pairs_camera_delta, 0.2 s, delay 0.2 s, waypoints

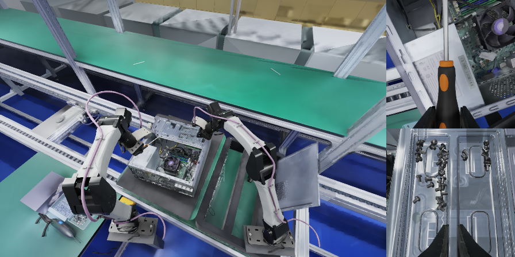R 31 38 906, -58 39 72, 33 -69 64, 7. L -260 103 776, 15 50 85, 76 49 -42, 22. Camera 890, 1 -64 -77

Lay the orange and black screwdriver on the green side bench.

R: position x=-6 y=-23 z=-17 rotation rx=+2.5 ry=-2.1 rz=+0.9 grip=-6 | L: position x=-2 y=-2 z=+1 rotation rx=+0.4 ry=-0.4 rz=-0.5 grip=-5
